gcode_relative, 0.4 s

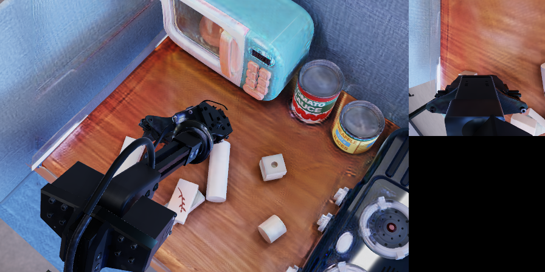R 312 145 31, -18 56 -81, 19 -79 -58, 30. Camera 101 -113 778, 32 25 -91, 62 -79 0

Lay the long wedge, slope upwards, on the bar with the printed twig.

G91 G1 X-10.8 Y0.9 Z10.9 A-15.6 B-4.8 C1.1 S49.8
